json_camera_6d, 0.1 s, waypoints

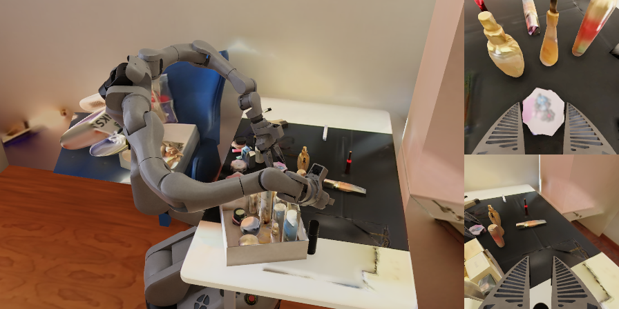R 327 156 1613, 46 19 87, 80 34 -50, 41. L 208 61 2076, 39 87 29, -54 47 -69, 82. Camera 1248, 0 -83 -56
{"right": {"position": [0.327, 0.156, 1.613], "rotation": [0.389, -0.921, -0.007, 0.799, 0.341, -0.496], "gripper": 0.041}, "left": {"position": [0.208, 0.061, 2.076], "rotation": [0.741, -0.115, -0.662, -0.545, 0.473, -0.692], "gripper": 0.082}}

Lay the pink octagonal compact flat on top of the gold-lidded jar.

{"right": {"position": [0.327, 0.156, 1.613], "rotation": [0.393, -0.919, -0.013, 0.793, 0.346, -0.501], "gripper": 0.042}, "left": {"position": [0.207, 0.053, 2.071], "rotation": [0.740, -0.117, -0.662, -0.546, 0.470, -0.693], "gripper": 0.075}}
